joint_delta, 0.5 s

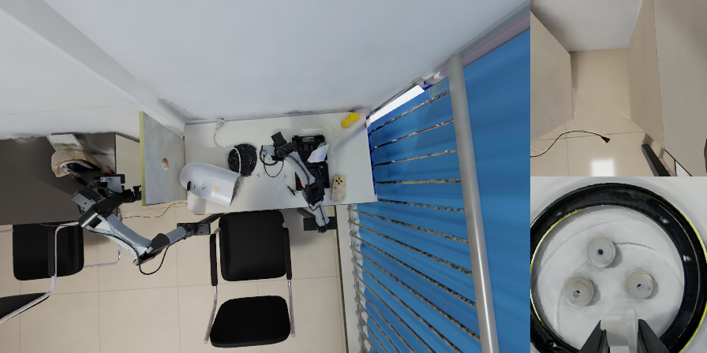R joints 27 141 124 -61 -14 -55, 450 -122 48, 6 32 -95, 99 -11 3, 16. L joints 41 90 110 -88 19 37, 274 566 319, 48 -1 -88, 0 -100 1, 98. Camera 249 -73 1207, 5 1 -100, -4 -100 -1

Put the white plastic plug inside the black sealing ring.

R492524473529479483484 L500500500500500500501
